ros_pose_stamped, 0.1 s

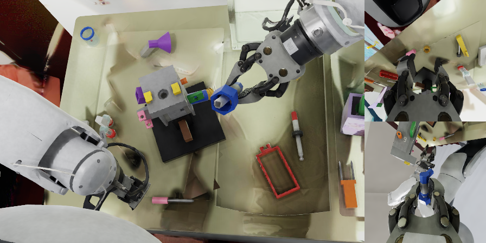R 360 -123 258, -37 79 -49, -69 -59 -42, 20. L 222 104 62, 0 -2 -100, 46 89 -2, 44. Camera 105 -205 847, 31 25 -92, 11 -97 -23
right_pose: {position: {x: 0.3601, y: -0.1231, z: 0.2575}, orientation: {x: -0.820, y: 0.267, z: 0.348, w: 0.368}}
right_gripper: {position: 0.0195}
left_pose: {position: {x: 0.2220, y: 0.1044, z: 0.0624}, orientation: {x: 0.235, y: 0.972, z: -0.008, w: 0.001}}
left_gripper: {position: 0.0436}

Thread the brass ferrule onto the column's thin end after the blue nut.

right_pose: {position: {x: 0.3600, y: -0.1233, z: 0.2573}, orientation: {x: -0.820, y: 0.267, z: 0.348, w: 0.368}}
right_gripper: {position: 0.0000}
left_pose: {position: {x: 0.2203, y: 0.1078, z: 0.0556}, orientation: {x: 0.239, y: 0.971, z: -0.005, w: 0.004}}
